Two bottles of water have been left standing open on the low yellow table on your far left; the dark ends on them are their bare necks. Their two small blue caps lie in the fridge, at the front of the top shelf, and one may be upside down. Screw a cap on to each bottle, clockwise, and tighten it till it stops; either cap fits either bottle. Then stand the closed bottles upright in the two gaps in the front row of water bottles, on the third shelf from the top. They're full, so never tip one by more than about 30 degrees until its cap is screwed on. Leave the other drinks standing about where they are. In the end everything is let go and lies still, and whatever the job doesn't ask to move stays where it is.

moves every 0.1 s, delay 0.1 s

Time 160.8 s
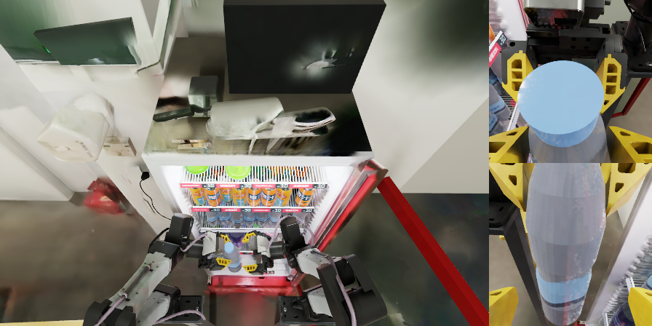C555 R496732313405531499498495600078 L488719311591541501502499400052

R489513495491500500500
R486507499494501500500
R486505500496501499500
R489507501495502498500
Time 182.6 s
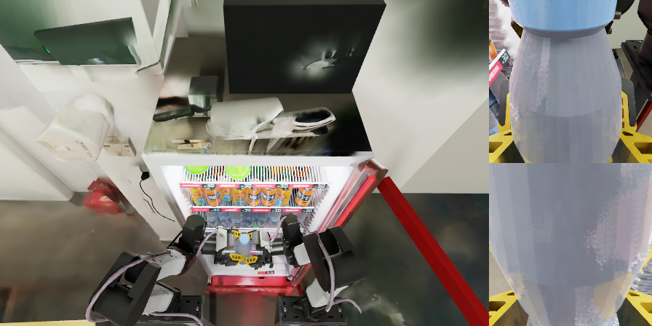C555 R497731317402519496496500600076 L498726316595530503504496400055

R501505500499502498500 L503491501504502497490
R502506501499503497500 L503489501504503496490
R502505501499503497500 L503490500503503496490
R510505500499502497500 L502492499502503497490
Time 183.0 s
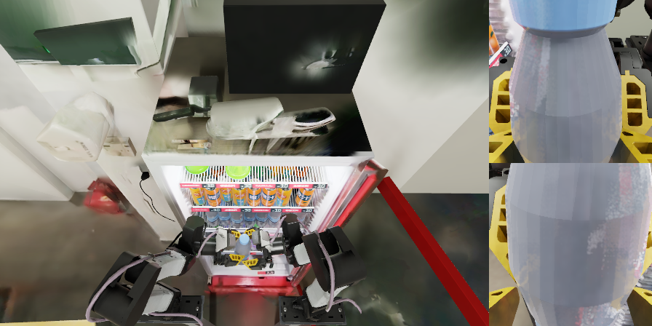C555 R496731318402519496496499600077 L498726317596529504504499400055

R518504500499502498500 L502494499501502498490
R529498505505501500500 L501495500
R535491509512499502500 L501496501
R526487511521497504500 L501496502
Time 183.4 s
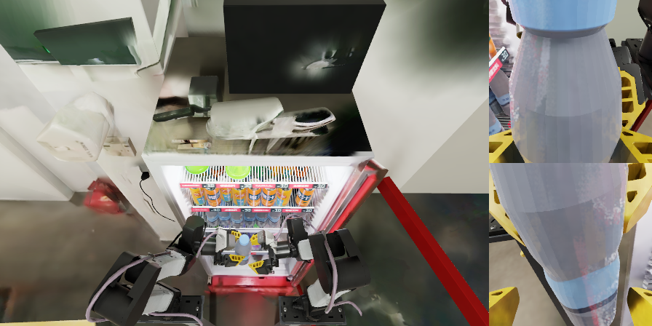C555 R506735314403525495502526597077 L499725316596528502502498400055

R519478517528499498500 L501496502
R518472518522504490500 L501497503
R520467518514509484500 L506498508501497500490
R522468518507512481500 L510500513501494501490
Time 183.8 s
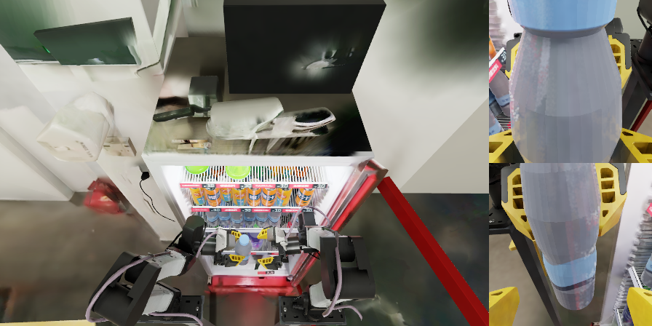C555 R512726319405531504504502600077 L499724316596527502503500400055

R524472515500514479500 L518507521499488502490
R526474514497516479500 L524516526496482504490
R528474513497517479500 L528522530493477505490
R528474512497518480500 L528525535492472506490
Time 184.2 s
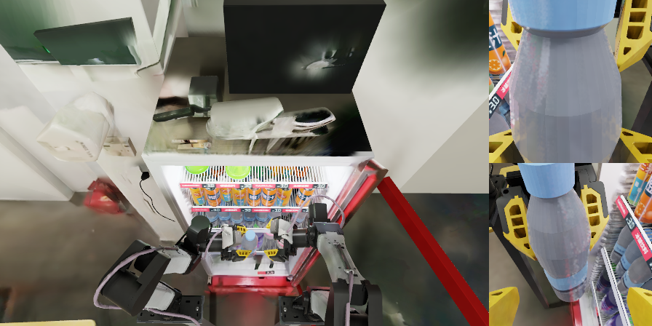C555 R519715323414549516518498598077 L507725322596526511511504401055

R522482509498514484500 L519521532494475505490
R524481508498514484500 L518521535495472504490
R527479506497516484500 L520521536497471503490
R522481506499513487500 L516518530498475502490
